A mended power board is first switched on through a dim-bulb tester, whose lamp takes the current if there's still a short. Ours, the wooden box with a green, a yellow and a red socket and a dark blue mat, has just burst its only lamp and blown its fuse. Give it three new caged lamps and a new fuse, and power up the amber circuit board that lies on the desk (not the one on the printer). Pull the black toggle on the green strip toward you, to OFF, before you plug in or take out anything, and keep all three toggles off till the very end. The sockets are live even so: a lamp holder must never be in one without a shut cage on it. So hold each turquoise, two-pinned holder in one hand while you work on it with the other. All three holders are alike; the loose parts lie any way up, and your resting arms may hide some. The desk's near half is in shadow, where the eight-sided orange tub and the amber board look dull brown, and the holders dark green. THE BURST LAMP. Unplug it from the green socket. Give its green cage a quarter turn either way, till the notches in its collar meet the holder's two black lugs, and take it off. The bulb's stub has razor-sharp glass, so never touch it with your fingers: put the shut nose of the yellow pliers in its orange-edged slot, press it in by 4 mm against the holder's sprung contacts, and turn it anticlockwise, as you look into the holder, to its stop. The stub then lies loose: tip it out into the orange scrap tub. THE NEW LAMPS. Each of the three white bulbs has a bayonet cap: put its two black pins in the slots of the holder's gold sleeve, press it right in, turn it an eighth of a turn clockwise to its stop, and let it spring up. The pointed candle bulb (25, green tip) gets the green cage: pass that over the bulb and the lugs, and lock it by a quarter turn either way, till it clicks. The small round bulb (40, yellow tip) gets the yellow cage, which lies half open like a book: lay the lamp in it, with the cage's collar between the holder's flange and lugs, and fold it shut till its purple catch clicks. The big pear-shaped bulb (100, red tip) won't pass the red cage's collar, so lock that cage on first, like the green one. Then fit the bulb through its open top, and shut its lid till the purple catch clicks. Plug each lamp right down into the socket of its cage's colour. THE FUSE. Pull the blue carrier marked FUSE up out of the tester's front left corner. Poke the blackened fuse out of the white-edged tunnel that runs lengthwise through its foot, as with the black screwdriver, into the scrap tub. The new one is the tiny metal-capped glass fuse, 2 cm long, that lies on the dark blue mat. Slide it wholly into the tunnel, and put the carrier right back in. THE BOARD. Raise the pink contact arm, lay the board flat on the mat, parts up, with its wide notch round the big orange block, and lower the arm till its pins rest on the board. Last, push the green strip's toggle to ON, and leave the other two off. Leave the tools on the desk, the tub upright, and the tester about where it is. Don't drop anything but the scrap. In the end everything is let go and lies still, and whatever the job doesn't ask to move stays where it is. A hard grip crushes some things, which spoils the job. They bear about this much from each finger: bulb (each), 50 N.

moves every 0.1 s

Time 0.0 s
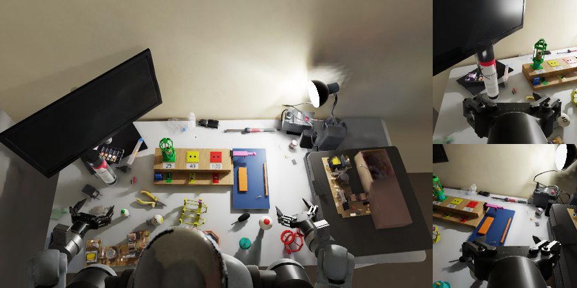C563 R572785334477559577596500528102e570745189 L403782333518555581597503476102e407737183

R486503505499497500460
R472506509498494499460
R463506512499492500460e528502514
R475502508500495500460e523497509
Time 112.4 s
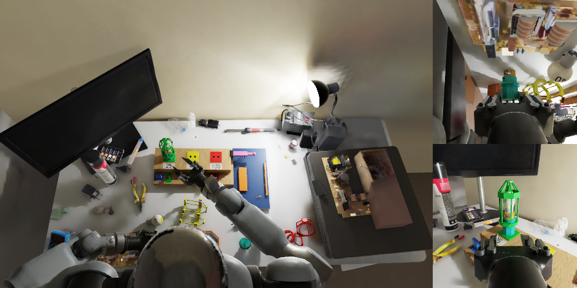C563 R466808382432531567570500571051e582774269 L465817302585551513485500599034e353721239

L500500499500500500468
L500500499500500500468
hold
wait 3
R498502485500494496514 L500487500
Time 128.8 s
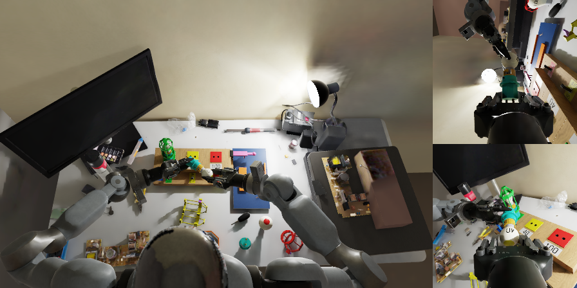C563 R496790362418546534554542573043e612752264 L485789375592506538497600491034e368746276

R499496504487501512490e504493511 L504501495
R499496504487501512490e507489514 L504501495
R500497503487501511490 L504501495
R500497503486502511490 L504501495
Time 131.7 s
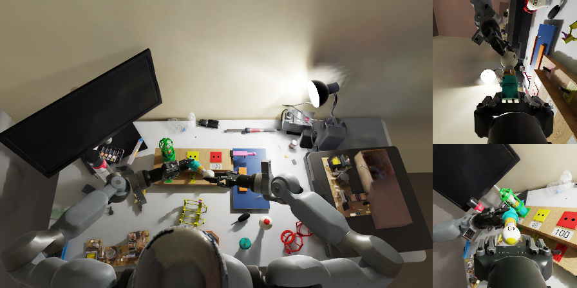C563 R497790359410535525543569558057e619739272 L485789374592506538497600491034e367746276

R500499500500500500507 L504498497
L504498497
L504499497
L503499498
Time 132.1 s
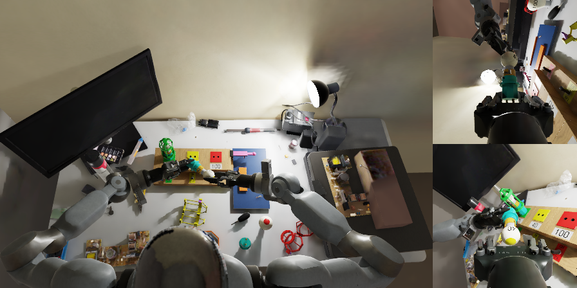C563 R497789359410535525543569558061e620739272 L485789374592506538497600491034e367746276

L502499498
hold
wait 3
R514495497
R528490493
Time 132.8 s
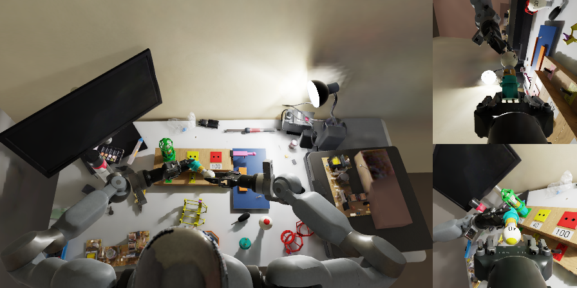C563 R500788358409534525542570558061e621737271 L486789373593506537498600491034e367746276

R525494495
R518499492503498496530 L497498493493498503490
R516500486505495494530 L494495486485497506490
R509509484507492490522 L494491481483497508490e477468491
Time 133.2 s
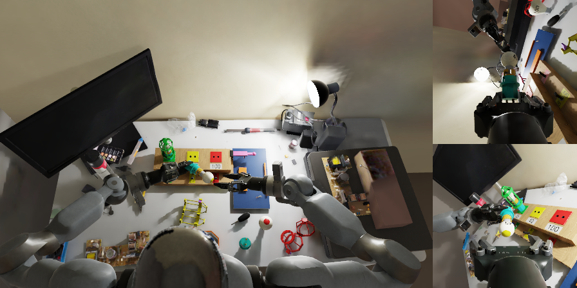C563 R508788354411540523545563563087e625730268 L484789370590517539492597476034e363740274

R497517483509490488507 L496487481484497507490
R489518481509489488500 L497488480484497507490
R489518481509489488500 L496491480483497508490
R489517482509488488500 L495491481483497508490
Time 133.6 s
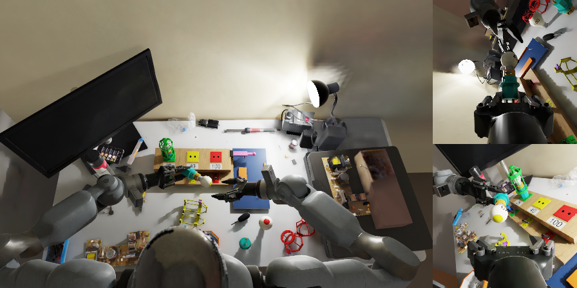C563 R505796347417553516544545578090e625730270 L481787363585537537484586451034e357730272

R488518482509488488500 L494491482484497507490
R488518483510489488500e497500514 L494495482484497507490
R488518481510489488500e497500514 L494499483484497508490
R489518481509488487500 L493502484483497508490
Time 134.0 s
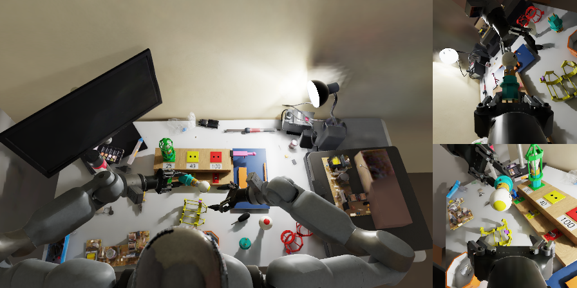C563 R501804341426567511537526589090e623731275 L478787355578555529478569431034e355724272

R488518481509489487500 L493505484483497507490
R488517482510489488500 L492510485484496507490
R488517480509488488500 L493513484483496507490
R489518481509488488500e490505521 L494516483483496507490e507513508
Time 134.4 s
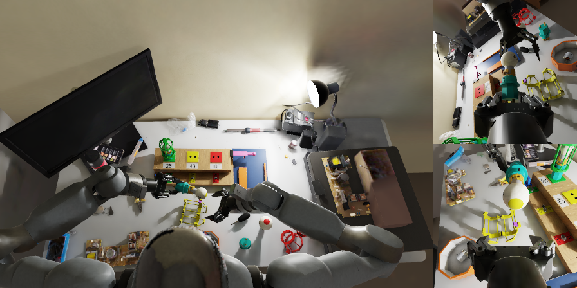C563 R497812334438578511526507596090e620734281 L475792348570569518475547415034e356725275

R488518481509489488500e489500528 L494519484483496508490e509516510
R493511487505493492500 L493523484482496508490
R496502494501497498500 L492524485482496507490
L492524486484496507490
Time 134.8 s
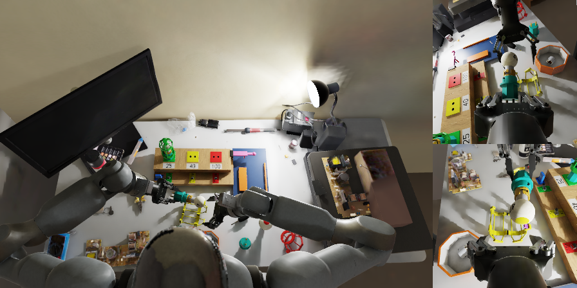C563 R494815330444582511518499598090e618734287 L472801341561579503476521405034e359731280

L493521489486497506490
R502501500e501490508 L495516491489497504490
R502501500e502488510 L495510496494498503490
R502501502 L496508495495499503490
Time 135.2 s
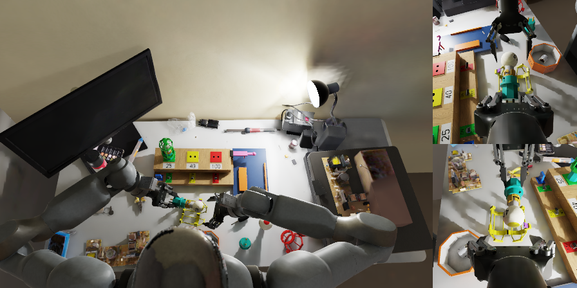C563 R495815330444582511518499598090e618731289 L470807337556582494478507403034e362733283

L497508495494499502490
L497509495494498502490
Re501489510 L497508497495498502490
Re501487512 L498506497496499502490
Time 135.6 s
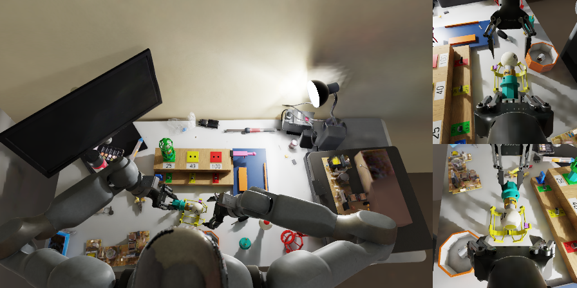C563 R495816330444582511518499598090e618730291 L470810336554583489480500402034e363734284

L497505497496499502490
L497505497496499502490
L498505497496499502490
Re500488509 L499504498497499501490
